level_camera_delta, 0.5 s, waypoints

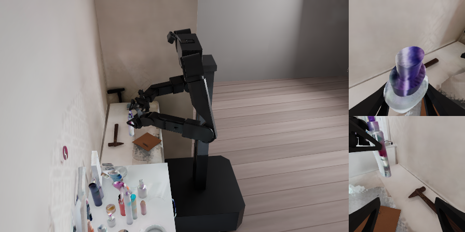R -253 1102 1671, -48 19 -86, -87 -1 49, 82. L -262 1058 1494, -84 38 39, 42 0 91, 44. Base. Camera 1292, 0 56 83, 100 0 0

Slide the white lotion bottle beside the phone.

R499499488499496501499 L480522584498552500471 B500500500
